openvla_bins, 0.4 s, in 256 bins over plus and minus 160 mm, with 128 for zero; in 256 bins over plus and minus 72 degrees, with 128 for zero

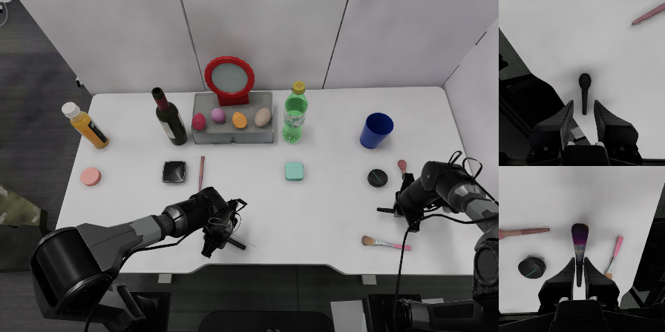R 393 117 814, 4 43 90, -13 90 -42, 14. L -67 176 797, 4 44 90, 46 -80 37, 35. Camera 854, -5 -43 -90

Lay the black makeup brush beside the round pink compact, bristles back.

128 128 129 128 128 128 25 128 128 128 128 128 128 92
